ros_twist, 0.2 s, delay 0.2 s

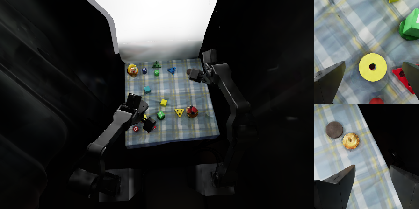R 483 -246 110, 37 -16 -91, -38 -92 0, 47. L 323 104 51, 32 -25 -91, -62 -79 -1, 77. Camera 51 33 875, 38 -1 -93, -5 -100 -1

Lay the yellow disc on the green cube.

right_twist: {linear: {x: 0.000, y: 0.000, z: 0.000}, angular: {x: 0.00, y: 0.00, z: 0.00}}
right_gripper: {position: 0.048}
left_twist: {linear: {x: 0.003, y: -0.001, z: -0.024}, angular: {x: -0.01, y: 0.00, z: 0.02}}
left_gripper: {position: 0.059}
